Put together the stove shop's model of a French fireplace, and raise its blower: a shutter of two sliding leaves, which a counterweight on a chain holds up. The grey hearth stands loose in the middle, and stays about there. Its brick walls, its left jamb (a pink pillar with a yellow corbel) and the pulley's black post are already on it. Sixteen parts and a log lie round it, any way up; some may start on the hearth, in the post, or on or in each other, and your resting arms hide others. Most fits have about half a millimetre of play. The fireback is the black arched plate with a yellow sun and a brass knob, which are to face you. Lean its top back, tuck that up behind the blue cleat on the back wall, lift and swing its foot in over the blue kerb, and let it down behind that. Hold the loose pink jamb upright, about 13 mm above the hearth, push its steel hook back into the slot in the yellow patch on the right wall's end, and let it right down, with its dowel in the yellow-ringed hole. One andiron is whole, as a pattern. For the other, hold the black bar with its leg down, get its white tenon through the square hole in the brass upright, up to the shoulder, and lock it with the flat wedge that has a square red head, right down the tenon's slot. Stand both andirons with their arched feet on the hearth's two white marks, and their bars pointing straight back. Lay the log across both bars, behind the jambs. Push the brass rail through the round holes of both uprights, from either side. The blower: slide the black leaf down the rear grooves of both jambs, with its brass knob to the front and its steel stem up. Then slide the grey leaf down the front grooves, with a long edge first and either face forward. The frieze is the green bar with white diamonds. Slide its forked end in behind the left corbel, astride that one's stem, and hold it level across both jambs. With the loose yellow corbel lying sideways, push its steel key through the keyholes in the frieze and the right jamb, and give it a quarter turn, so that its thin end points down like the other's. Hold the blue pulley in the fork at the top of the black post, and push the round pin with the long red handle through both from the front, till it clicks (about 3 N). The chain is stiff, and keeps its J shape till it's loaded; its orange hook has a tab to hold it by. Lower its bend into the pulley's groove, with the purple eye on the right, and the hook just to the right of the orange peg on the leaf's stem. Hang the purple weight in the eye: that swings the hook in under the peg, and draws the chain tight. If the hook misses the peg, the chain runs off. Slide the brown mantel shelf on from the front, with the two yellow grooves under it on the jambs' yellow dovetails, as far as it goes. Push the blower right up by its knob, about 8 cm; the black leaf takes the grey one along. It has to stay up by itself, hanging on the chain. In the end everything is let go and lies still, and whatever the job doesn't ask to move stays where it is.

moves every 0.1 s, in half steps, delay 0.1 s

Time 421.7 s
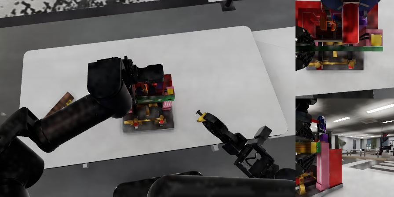C569 R551688307431500573501600501022e611636197 L487687322515599501508499400010e427621260

R436510491508520502490
R439504498507522504490e450510484
R437502505508528502490e443512488
R431502496503520503490
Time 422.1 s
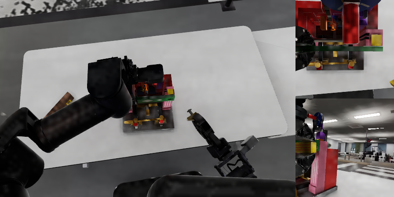C569 R541690308445495584503600507022e598639192 L487687322515599500508499400010e427621260

R447498499503524505490
R461498507503534505490e432510494
R458496504502536507490e454514512
R461496501501534504490
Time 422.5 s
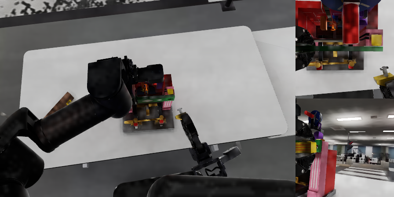C569 R532689308465492593503600509022e585641190 L487687322515599500508499400010e427621260

R460496503499534506490
R460492505498534508490e471534559
R463490510495518505490
R464488514495500503490
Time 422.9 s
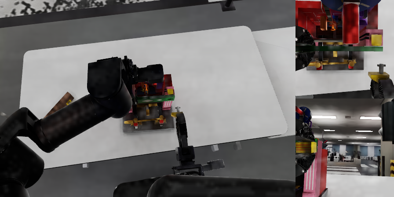C569 R527689309490493599501600507022e579646197 L487687322515599500508499400010e427621260

R486492515496500501490
R490492514496502501490e513512530
R488490514496502501490e516514535
R482488514498500501490
